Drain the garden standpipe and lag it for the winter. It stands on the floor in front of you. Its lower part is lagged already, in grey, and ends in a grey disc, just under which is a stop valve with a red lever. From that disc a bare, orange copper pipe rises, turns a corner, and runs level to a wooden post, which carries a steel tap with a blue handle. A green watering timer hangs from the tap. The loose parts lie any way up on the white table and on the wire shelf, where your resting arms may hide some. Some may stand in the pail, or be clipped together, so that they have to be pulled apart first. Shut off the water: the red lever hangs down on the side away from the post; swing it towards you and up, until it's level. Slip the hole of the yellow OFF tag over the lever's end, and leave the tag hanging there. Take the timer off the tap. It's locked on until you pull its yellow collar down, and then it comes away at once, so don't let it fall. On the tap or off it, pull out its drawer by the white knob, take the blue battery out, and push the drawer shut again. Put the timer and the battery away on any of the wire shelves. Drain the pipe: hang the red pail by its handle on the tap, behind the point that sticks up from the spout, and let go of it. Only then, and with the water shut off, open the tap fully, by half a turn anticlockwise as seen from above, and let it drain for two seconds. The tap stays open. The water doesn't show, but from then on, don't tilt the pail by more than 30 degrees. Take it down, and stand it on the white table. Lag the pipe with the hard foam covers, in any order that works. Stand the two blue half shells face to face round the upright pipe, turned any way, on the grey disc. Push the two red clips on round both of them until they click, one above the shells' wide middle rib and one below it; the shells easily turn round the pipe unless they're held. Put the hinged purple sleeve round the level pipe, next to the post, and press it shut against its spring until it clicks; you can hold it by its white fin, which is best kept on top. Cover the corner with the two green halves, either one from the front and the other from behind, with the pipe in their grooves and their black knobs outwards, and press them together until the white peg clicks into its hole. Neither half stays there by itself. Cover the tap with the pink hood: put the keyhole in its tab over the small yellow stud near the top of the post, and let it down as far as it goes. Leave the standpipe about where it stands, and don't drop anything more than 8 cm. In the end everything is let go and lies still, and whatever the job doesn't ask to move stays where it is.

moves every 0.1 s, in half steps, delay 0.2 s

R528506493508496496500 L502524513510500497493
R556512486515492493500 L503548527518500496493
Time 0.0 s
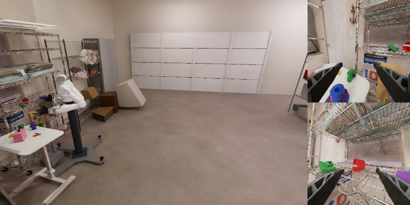C520 R065699829409475468467500594088e204710864 L114710724403502476476497597088e244702782

R563522485519488490500 L505562534524500494488
R557528485517486489500 L504560531525500494492
R548542486516484487500 L504560531525500494489
R539552487514484486500 L505560534524500494492
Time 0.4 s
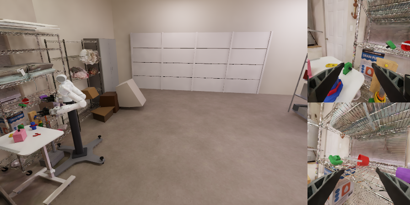C520 R076704826410485459460492591088e211704868 L114720730403509477476483596074e245700785

R529560491512486485500 L505560534524500494488
R522566493512486485500 L505560534524502494492
R517570495512486485460 L505560534524502494489
R512572496512486485460 L505560534524500494492
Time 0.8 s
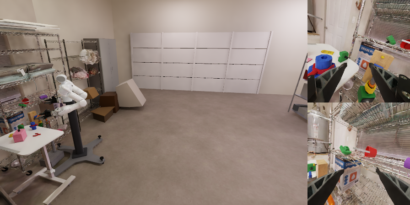C520 R083715824415498448449488585088e214700874 L115732737403516479475469592060e244700788

R510572495512486485460 L504560536525500494488
R508570496511486487474 L505560534525500494492
R507570498509486486486 L505558534524500494489
R507570498509488486500 L503558533523500496492
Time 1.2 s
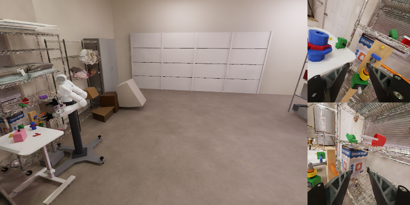C520 R085730822421511440439487578033e211701879 L116744743404524483474454585046e243700790

R505570498511488487500 L502558535523500496500
R505572498511486487500 L503558533524502494500e497508490
R505570498511488487500 L502558535524502494500e496510488
R504570499511488487500 L505560534524502494500
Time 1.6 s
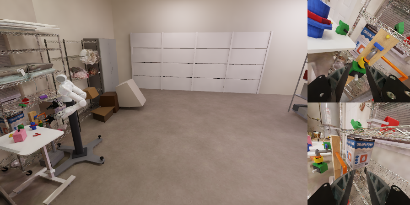C520 R087744822429523434430488571029e206704883 L117756750405529488472441576039e241701791

R505570498509486486500 L504560536524500494500
R504572499511488487500 L503558533524500494500
R505572498511488487500 L501534522514500497500
R507572498511488487500 L501510504
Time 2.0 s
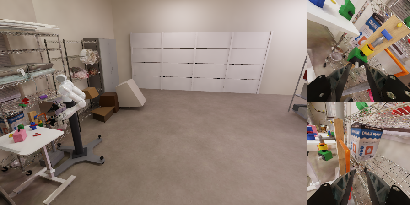C520 R088758821437535430423490563029e199707886 L118768757407535494470430565039e239702790

R506572500511488487500 Le507502488
R506572500512488485500 Le507502486
R504572499512488485500
R504572499511488487500
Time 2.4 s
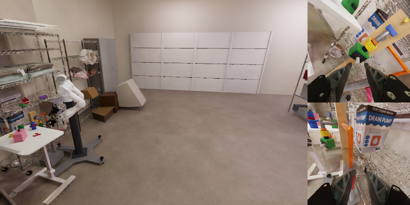C520 R089773821448546428417493556029e192710888 L118769758407536494469429564039e239703790

R506566502511488487500
R506556502509490488500
R504544501507494492500
R504526501504496495500
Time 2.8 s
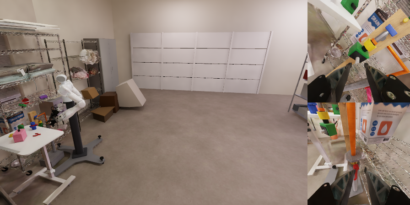C520 R090786821458555428412497548029e184713888 L118769758407536494469429564039e239703789

R504522501504496495500
R502524501504496495500
R502522501504496495500
R501518503
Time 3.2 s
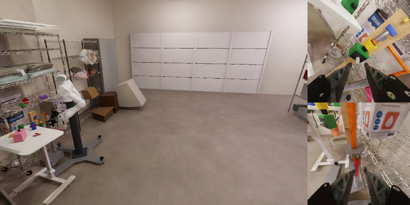C520 R090791821462559428411498546029e181714888 L118769758407536494469429564039e239703789

R502516501503498497500
R502516501503498497500
R502516501503496497500
R501516503
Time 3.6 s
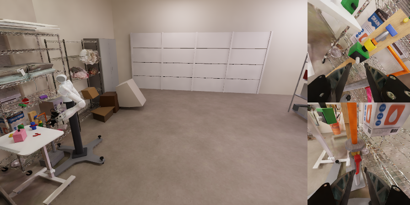C520 R091794821465561429410499544029e178715888 L118769758407536494469429564039e239703789

R499510502
R502504501
hold
hold
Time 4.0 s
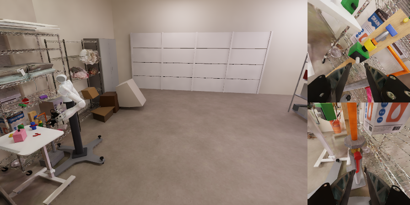C520 R091796821466562429410500543029e177716887 L118769758407536494469429564039e238704788

hold
R496522482503502499493 L477512498
R492544465503502499493 L456524497497502501500
R491542461501502498491 L454522498
R489534472501502498494 L464518500
R495522479496508494495 L470514500
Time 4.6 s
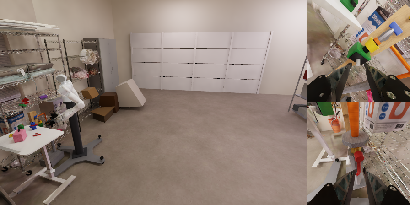C520 R090803816466563430410500544020e174718883 L111772757407535495470430565039e234707787

R501514485491514490500 L472510500
R509506493487522484500 L483506500
R515502495483526481500 L493502502
R521500495482526480500 L499502502500500500462
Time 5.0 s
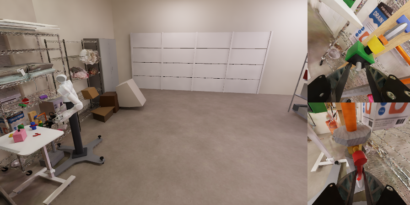C520 R089805812463561430415508552016e174719878 L106774757406535495470430565039e230710786

R521498495482526480500 L499500502500500500462
R521494495479526482500 L499500502500500500476
R519492494478526484500 L497500501500500500487
R519490494478526484500 L499500502500500500487e503502491
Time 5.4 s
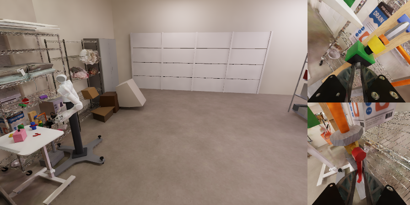C520 R093805812457557430429527565016e180719873 L106775757407535495470430565014e230710785

R519488494478526484500 L499500502500500500487e504502489
R520486492476524485500
R520484492475524487500
R518482492473524486500 L509500505
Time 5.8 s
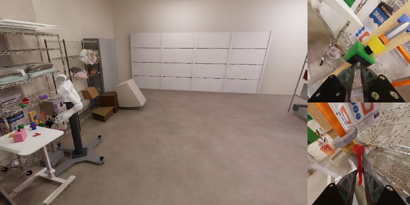C520 R096803811450551430447546571016e187718869 L106775757407535494470430565014e231710785

R518480492473522486500 L520500509
R515478493473522486500 L525500513
R514476492471522487500 L525500513
R509474493471520487500 L526500511
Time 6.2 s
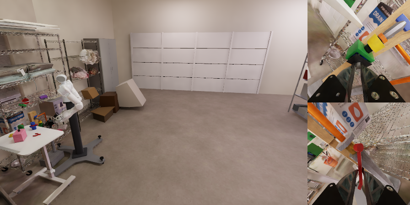C520 R100799811442543431465564569016e193716864 L109775758407535494470430565014e232709786

R507476492471520487500 L526500511
R505474491471518487500 L526500511
R505474493469518485500 L526500511
R501482492482510491500 L516500508
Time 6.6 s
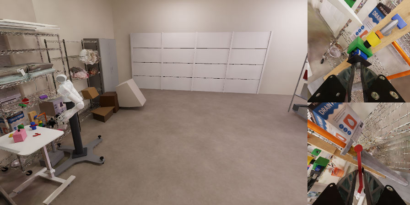C520 R102795810436536432483579558016e197715859 L114775761407535495470430565014e236707787

R500482494481510493500 L506500502
R500478494474514489500
R498484493482508491500e505498504
R498484493482506491500e503498510
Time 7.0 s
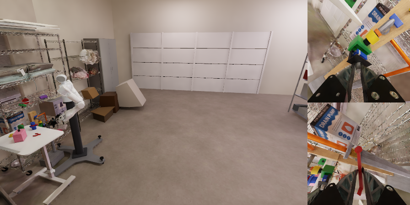C520 R103792810432531434495589546016e198714857 L116775762407535495470430565014e237705787

R498480493476510489500
R498482493481510493500
R498482493482508491500
R498480493476508483500
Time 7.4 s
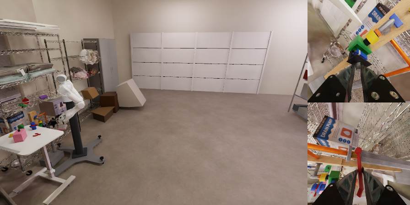C520 R103791810430528434504593536016e199713856 L116775762407535495470430565014e237705787

R498482495481506487500e505498508
R497488497491502497500e501500515
R498490495
R496492494
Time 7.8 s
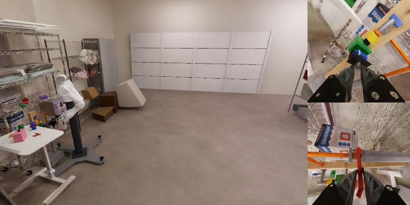C520 R103789810429527435514596524016e200713856 L116775762407535495470430565014e237705787

R496492494
R496492494
R496492494
R497492497
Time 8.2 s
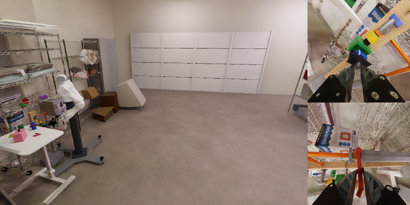C520 R103788810429526434514596523017e200713856 L116775762407535495470430565014e237705787

R497492497
R497494497
R497494497
R497494497
R497494497
R497496497
R497496497
R497494497
R497494497
R497496497
R497496497
R497496497
R497496497500500500513
R497496497500500500513
R498500499502500501506
R501504503
R501506503
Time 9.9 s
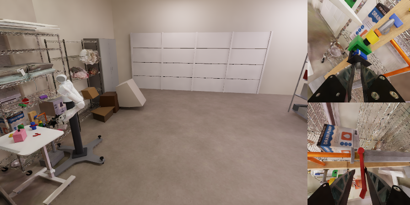C520 R102787809429525434513597522031e200713856 L116775762407535495470430565014e237705787

R501506503
R511502510
R520498520
R539490538
R550488548
R552484549504496501500
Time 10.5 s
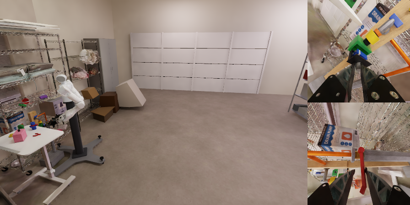C520 R105786811429525434513597523031e202711858 L116775762407535495470430565014e237705787

R549482546505492504500e533474550
R525474513506484513500e511488551
R504470482509476522500
R492464469507474526500
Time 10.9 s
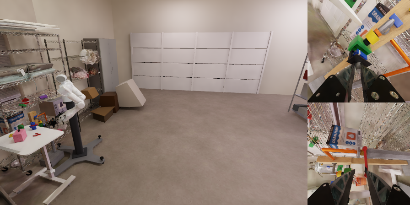C520 R113779817432520429505597523030e208707865 L116775762407535495470430565014e237705787

R493466472508474524500
R496470471508474524500
R495472468508476524500
R497476467508476524500
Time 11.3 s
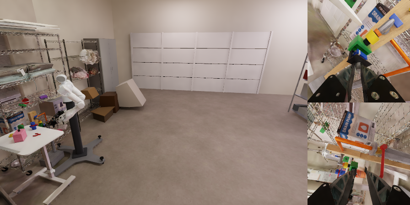C520 R112769809445510417480595525030e204709871 L116775762407535495470430565014e237705787

R500476464507474526500
R502480465508474524500
R503482463508474524500
R505484463509474527500
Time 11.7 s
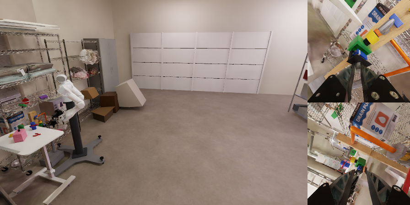C520 R111762800460504408458588522030e197712876 L116775762407535495470430565014e237705787

R506484462509474527500
R507484462508476524500
R507482462508476524500
R510484461508474524500
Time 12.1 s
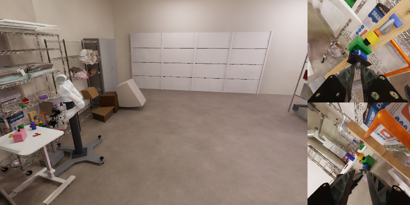C520 R113756790479502402437577515030e189715879 L116775762407535495470430565014e237705787

R510484461507474526500
R509484463509476527521
R511484464509476527521
R511484464507476526532
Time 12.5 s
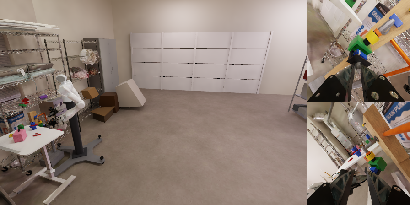C520 R116752781496503400424564505035e181717880 L116775762407535495470430565014e237705787

R512486466507476526522
R512486466509476527511
R512486468509476527500
R514488469507476526500
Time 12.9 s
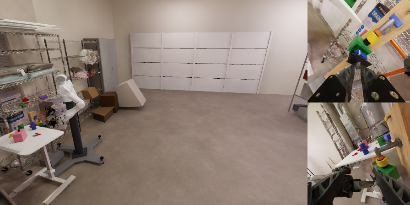C520 R119747773514509401413548492070e171719880 L116775762407535495470430565014e237705787

R515490471507476526500
R514492473509476527500
R513494475509476527500
R513494477509476527500
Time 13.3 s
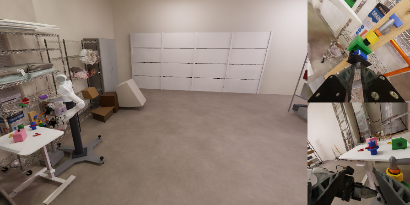C520 R123742765531518407408531476071e161720878 L116775762407535495470430565014e237705787

R512496479509478527500
R511498481507478528500
R511502483507476526500
R505504485507478526500
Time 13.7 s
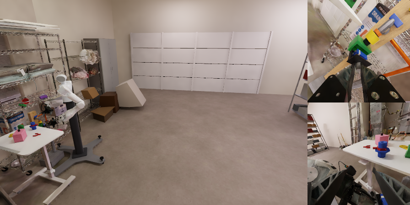C520 R127740760543530415410514459071e150719874 L116775762407535495470430565014e237705787

R503506486509478529500
R500506487509478529500
R494506487507478526500
R490510492507478526500e436472483
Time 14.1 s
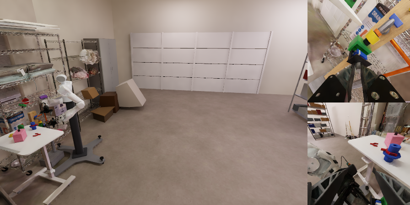C520 R131739756551546427419497441071e138716869 L116775762407535495470430565014e237705787

R488510493507478528500e433468486
R482514498509478529500
R482512498509478527500
R481512495507478526500
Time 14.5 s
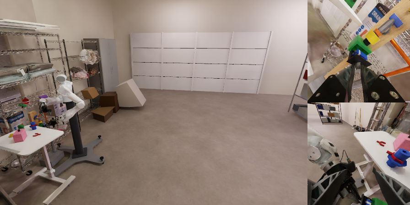C520 R130740755553560440434485426071e126711865 L116775762407535495470430565014e237705787

R480512497507478528500e446460480
R479514499507478528500e444454484
R475516499509478529500
R477518500509478527500
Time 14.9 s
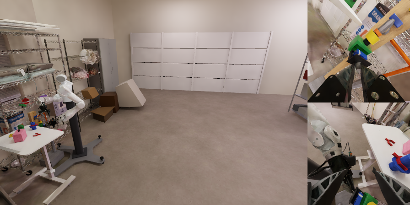C520 R127741754549573453453477415071e117704859 L116775762407535495470430565014e237705787

R479516499507478528500
R478518501505480527500e462454482
R479518499505478527500e460448481
R473522505508478531500
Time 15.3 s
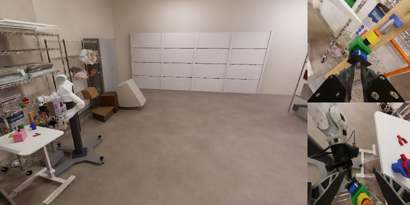C520 R125744754541585466474475407071e110697854 L116775762407535495470430565014e237705787

R478522501507478528500
R480520501506478525500
R479522505507478526500e476456478
R479522505507478528500e473450480
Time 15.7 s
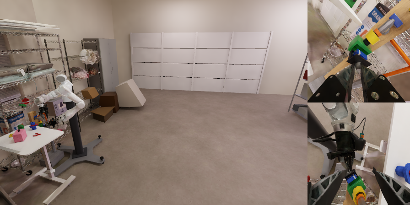C520 R121748755528593476494476403071e105690849 L116775762407535495470430565014e237705787

R475522506506478530500
R479524505505476527500
R480522503506476525500
R480522503506480524500e490464475
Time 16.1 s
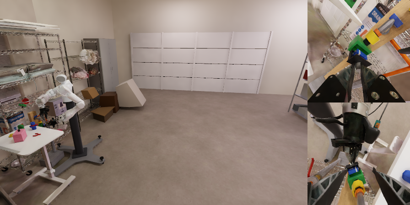C520 R117753757509598485519484403071e101681844 L116775762407535495470430565014e237705787

R480520501505482521500e490460475
R478516503504486518500
R485514501504490512500
R488512498503492510500
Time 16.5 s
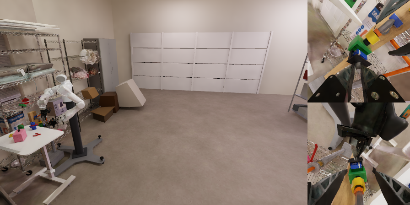C520 R113756759495599491535493406071e100676840 L116775762407535495470430565014e237705787

R486512497503492510500e498476482
R485512499503492510500e497472480
R482510498502492511500
R491508497500496506500
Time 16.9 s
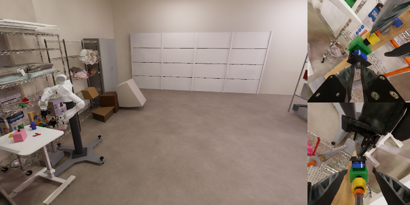C520 R111759759488599494542499409071e100673837 L116775762407535495470430565014e237705787

R498502495
R498500493
R498500493
R498500493
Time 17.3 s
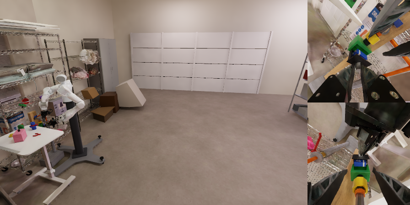C520 R110760759485599494544501410071e100672835 L116775762407535495470430565014e237705787

R498500495
R498500495
hold
hold
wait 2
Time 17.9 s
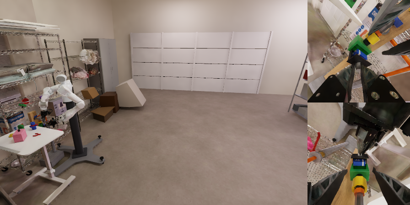C520 R110760759485599494543501410071e100672836 L116775762407535495470430565014e237705787

R498528499498498499500
R496556501496498499500
R496562505498498499500
R495552502
R496540501
R496534499
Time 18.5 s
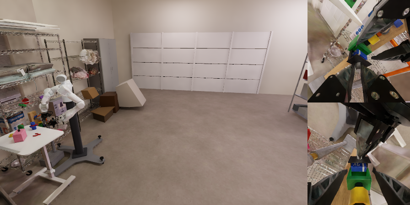C520 R109770758486599491545498411071e102677836 L116775762407535495470430565014e237705787

R496520499
R499508502
R500500500498500499460
R500500500498500499460
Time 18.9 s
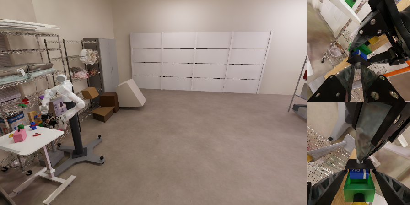C520 R109775758486599491545498411071e103679835 L116775762407535495470430565014e237705787

R501500503500500500460
R502500501500500500460
R502500501500500500460
R502500501500500500460
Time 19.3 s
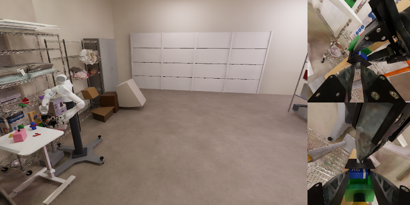C520 R109775758486599490545497411046e103679835 L116775762407535495470430565014e237705787

R502478501
R503456503
R506444502
R503444499
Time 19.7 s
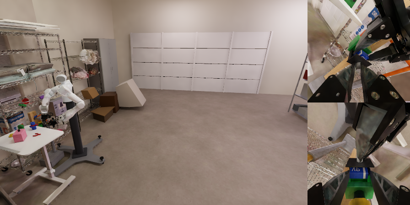C520 R109771759486599491545498411046e102677836 L116775762407535495470430565014e237705787

R501466498
R499488497
hold
hold
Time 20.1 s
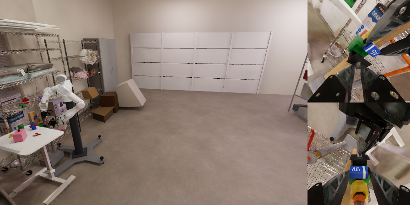C520 R109764759486599490545497411046e100674838 L116775762407535495470430565014e237705787

hold
R499488527498500499490
R500478553496500499490
R498474563494500498490
R501474562494500498490
R495472560494502498490 L486500493
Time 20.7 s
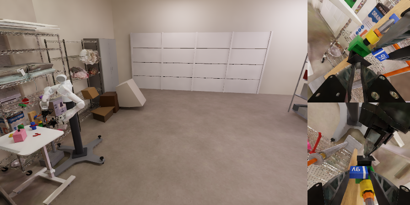C520 R109761766487598489544496410046e098672845 L116775762407535495470430565014e237705787

R493470559492502497490 L469500485
R489468558494502498490 L462498482
R489466558496504499490 L462498482
R488464555496504499490 L462498482
